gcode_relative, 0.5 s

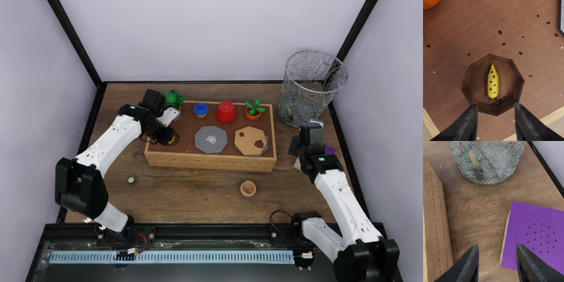R 285 -326 180, 70 -25 -66, -32 -95 3, 30. L 329 169 156, 31 -21 -93, -56 -83 0, 30. Camera -177 4 938, 53 0 -85, -1 -100 0

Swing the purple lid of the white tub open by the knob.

T1 G91 G1 X-28.2 Y-25.9 Z-12.2 A-0.4 B-1.6 C-6.2 S30.0
T2 G91 G1 X0.0 Y0.0 Z0.0 A0.0 B0.0 C0.0 S30.4
